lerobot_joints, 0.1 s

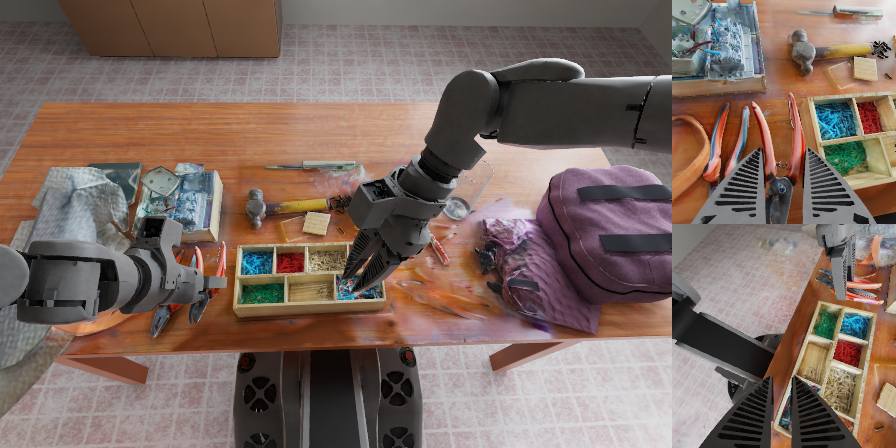R joints 24 -38 -128 -94 52 -10 60, 426 -39 164, -28 40 -87, 92 38 -12, 23. L joints -25 76 139 -124 -122 24 37, 468 242 69, 36 -14 -92, -11 -99 11, 53. Camera 188 22 742, 52 -5 -85, -4 -100 3
{"right_j1.pos": 24.0, "right_j2.pos": -38.0, "right_j3.pos": -128.2, "right_j4.pos": -94.0, "right_j5.pos": 52.2, "right_j6.pos": -9.6, "right_j7.pos": 60.4, "right_grip.pos": 19, "left_j1.pos": -25.0, "left_j2.pos": 76.3, "left_j3.pos": 139.2, "left_j4.pos": -124.2, "left_j5.pos": -122.1, "left_j6.pos": 24.0, "left_j7.pos": 36.9, "left_grip.pos": 44}

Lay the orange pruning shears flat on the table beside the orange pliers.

{"right_j1.pos": 24.0, "right_j2.pos": -38.0, "right_j3.pos": -128.2, "right_j4.pos": -94.0, "right_j5.pos": 52.2, "right_j6.pos": -9.6, "right_j7.pos": 60.4, "right_grip.pos": 20, "left_j1.pos": -24.8, "left_j2.pos": 75.5, "left_j3.pos": 139.5, "left_j4.pos": -123.5, "left_j5.pos": -121.1, "left_j6.pos": 22.7, "left_j7.pos": 36.1, "left_grip.pos": 10}
